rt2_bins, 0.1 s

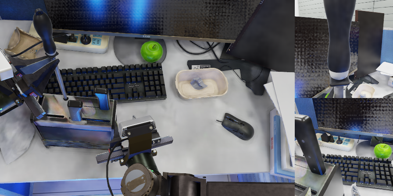R 210 -34 262, 93 26 -25, 25 -97 -7, 42. L 297 115 394, 56 -81 17, -82 -57 0, 10. Camera -5 4 870, 41 -14 -90, -7 -99 12

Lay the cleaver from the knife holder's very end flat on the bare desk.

0 128 128 128 128 128 128 132 128 128 126 128 128 128 255
